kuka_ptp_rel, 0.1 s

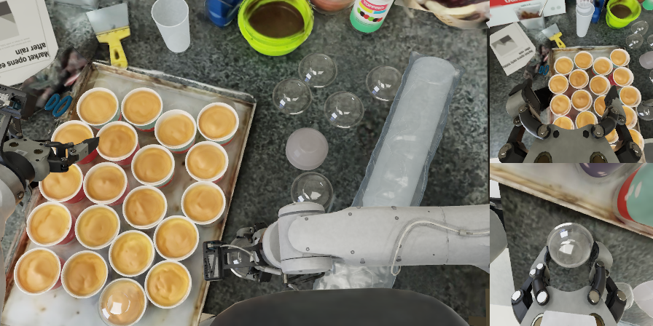R joints -3 -64 -16 -112 -20 -4 57, 268 32 18, -3 34 -94, 100 8 0, 75. L joints 79 -52 -111 -124 37 -5 -77, 456 350 239, 77 -21 -60, -26 -96 -1, 121. Camera 190 41 916, 29 0 -96, 0 -100 0

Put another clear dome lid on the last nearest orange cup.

R: PTP_REL {A1 0.83, A2 0.19, A3 0.81, A4 -0.80, A5 0.99, A6 0.09, A7 0.78}
R: GRIP(59.8)
